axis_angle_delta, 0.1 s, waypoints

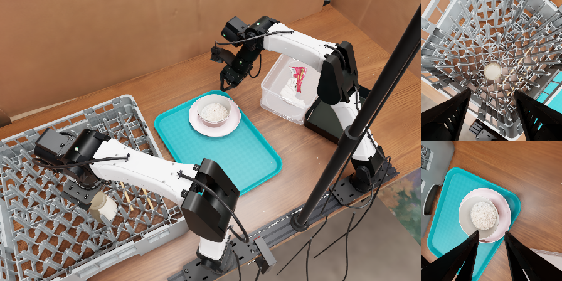R 467 -31 132, 15 34 -93, 50 -84 -23, 39. L 271 471 212, 27 19 -95, 59 -81 0, 73. Camera -155 363 941, 47 -25 -84, -47 -88 0

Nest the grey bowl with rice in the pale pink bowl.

right position: 0.7 0.1 2.5; rotation: 0.20 -0.98 -0.08 3.0; gripper: 4.0
left position: 0.0 0.0 -0.1; rotation: -0.08 -0.95 0.29 0.4; gripper: 7.3
